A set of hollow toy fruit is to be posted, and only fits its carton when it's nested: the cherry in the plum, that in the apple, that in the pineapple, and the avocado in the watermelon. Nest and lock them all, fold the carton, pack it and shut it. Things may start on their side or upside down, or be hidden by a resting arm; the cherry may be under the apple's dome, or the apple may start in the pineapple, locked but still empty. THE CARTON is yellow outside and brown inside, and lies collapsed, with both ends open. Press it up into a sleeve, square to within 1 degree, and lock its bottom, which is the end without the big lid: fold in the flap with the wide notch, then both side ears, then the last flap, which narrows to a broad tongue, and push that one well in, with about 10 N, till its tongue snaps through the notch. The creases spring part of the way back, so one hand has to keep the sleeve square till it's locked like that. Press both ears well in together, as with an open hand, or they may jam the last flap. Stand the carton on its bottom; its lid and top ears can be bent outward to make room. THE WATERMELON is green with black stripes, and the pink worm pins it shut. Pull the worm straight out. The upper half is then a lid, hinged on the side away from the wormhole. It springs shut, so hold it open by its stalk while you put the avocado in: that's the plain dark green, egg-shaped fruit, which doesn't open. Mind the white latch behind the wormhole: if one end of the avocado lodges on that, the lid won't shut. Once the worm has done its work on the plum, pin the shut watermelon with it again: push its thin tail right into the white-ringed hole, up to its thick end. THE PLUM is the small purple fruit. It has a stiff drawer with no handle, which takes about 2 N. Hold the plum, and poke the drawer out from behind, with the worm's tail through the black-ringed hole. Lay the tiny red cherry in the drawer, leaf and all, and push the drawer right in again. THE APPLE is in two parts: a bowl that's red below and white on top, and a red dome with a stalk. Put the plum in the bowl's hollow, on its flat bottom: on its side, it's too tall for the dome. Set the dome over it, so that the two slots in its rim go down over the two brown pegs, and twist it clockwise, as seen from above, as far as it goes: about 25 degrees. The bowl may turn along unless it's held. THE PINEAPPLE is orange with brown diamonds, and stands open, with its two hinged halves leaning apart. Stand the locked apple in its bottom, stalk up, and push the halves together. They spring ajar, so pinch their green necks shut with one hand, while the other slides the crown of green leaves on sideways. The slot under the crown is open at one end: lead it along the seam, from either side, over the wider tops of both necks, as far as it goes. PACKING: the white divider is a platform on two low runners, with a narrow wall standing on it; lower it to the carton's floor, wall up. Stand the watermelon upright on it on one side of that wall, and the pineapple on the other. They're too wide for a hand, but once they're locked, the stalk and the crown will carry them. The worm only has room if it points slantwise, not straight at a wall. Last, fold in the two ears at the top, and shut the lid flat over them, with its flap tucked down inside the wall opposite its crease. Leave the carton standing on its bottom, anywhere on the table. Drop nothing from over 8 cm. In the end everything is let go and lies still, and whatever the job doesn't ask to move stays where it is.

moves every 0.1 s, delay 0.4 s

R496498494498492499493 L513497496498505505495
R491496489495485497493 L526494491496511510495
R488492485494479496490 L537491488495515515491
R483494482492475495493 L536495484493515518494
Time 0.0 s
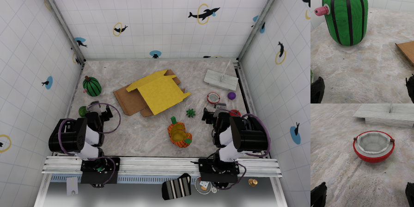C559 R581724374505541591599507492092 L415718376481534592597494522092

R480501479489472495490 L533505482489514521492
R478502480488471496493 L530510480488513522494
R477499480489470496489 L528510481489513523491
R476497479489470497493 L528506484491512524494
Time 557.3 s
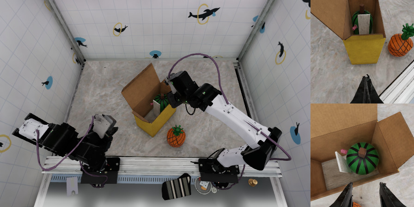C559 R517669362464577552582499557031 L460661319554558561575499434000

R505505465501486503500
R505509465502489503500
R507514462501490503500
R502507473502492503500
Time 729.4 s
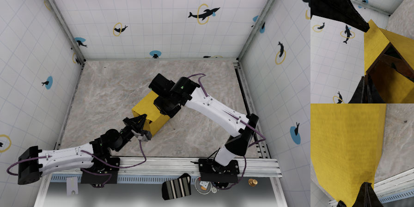C559 R506674346476595521570532437000 L487677341566500575525594477002

hold
hold
R498502502
R496504503501500502500
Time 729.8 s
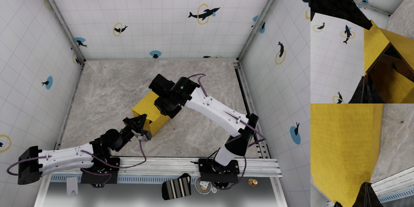C559 R506675345478595520571530436000 L487677341566500575525594477002

R496507503
R496508503
R494505504502500503500
R494505505502500504500
R496506503502500503500
R497507502502500503500
R495499503503500504500
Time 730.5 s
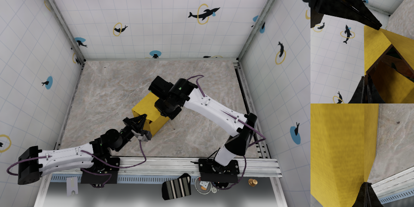C559 R507678345480596518572527436000 L487677341566500575525594477002

R494494504503500505500
R494490504504500505500
R494491504504500505500
R493491506504500505500
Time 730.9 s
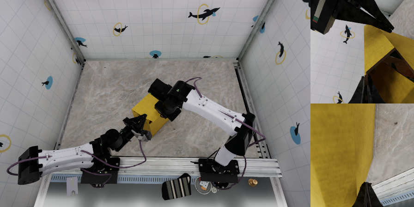C559 R508683344482597517572524435000 L487677341566500575525594477002

R490491508504500505500
R490492509503500504500
R489492510503500504500
R487493511503500504500
R485493513503500504500
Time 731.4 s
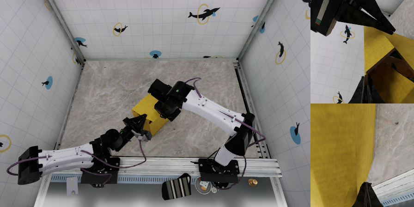C559 R507683345482597517572525435000 L487677341566500575525594477002

R483493515503500504500
R481493517504500505500
R481493517505500506500
R482492516506500507500
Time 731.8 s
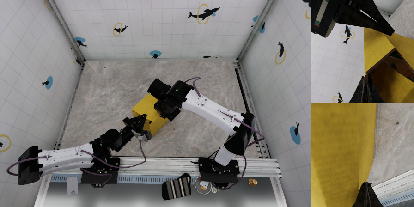C559 R507683345482597516572524435000 L487677341566500575525594477002

R482491515506500508500
R482491515506500508500
R482491515506500508500
R482491515506500508500
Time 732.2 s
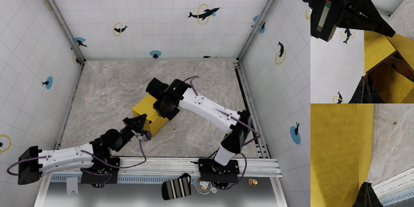C559 R507684345485598514573521434000 L487677341566500575526594477002

R483491515506500508500
R483490515506500508500
R484490514506500508500
R485490513507500507500
R486491512506500507500
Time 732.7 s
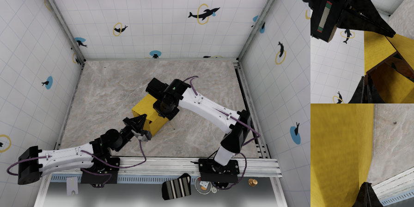C559 R506684345485598514573520434000 L487677341566500575526594477002

R487491511506500507500
R487492511506500507500
R490494509505500505500 L501502499501501503499
R494496506504500503500 L501502499501501503499
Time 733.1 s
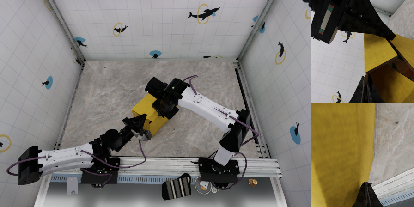C559 R506684346484598514572521434000 L487676341566500575527593476002

R498497502 L501502499501501503499
R502500499 L501503499501501503499
R502500499 L501503499501501503499
R502500499 L501502499501501503499
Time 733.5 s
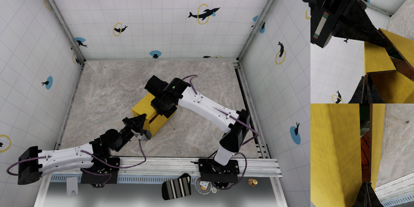C559 R503682348480596517571527435000 L487676342566500575528593476002

R502500499 L501502499501501503499
R502500499 L501502499501501503499
R502500499 L501503499501501503499
R502500499 L501503499501501503499
R502500499 L501503499501501503499
R502500499 L501503499501501503499
R502500499 L501503499501501503499
R502500499 L501503499504500506499
R502500499 L501504499507500508499
R502500499 L502505498509500510499
R503500500 L502506497511500511499
R502500500 L502507497512500512499
L502508497512500512499
